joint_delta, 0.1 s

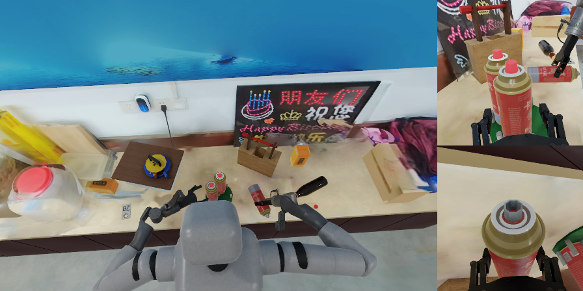R joints -17 69 -11 -119 -93 -45 14, 323 -249 40, 33 35 -88, -30 92 25, 64. L joints 14 46 18 -109 -33 -7 -37, 354 67 140, 44 -89 -10, -90 -44 -1, 71. Camera -85 -13 1249, 55 -1 -83, -5 -100 -2

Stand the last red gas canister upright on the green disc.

R495508509494513499505459 L500500500500500500500501
